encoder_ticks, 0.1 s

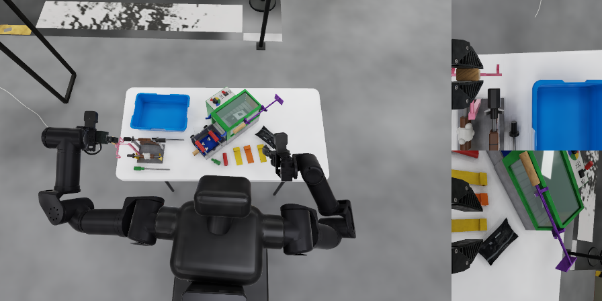R joints -1 -43 -3 -140 -114 66 -74, 397 -212 229, 63 13 -77, 20 -98 -1, 41. L joints 2 72 25 -96 62 89 -11, 401 576 193, 31 2 -95, 2 -100 -1, 16. Camera -40 -22 1294, 36 2 -93, 6 -100 0
2042,1557,2010,452,747,2801,1204,41,2070,2872,2338,960,2751,3064,1924,16

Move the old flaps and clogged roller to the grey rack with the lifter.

2042,1557,2010,452,747,2801,1204,40,2073,2869,2339,955,2810,3064,1987,0
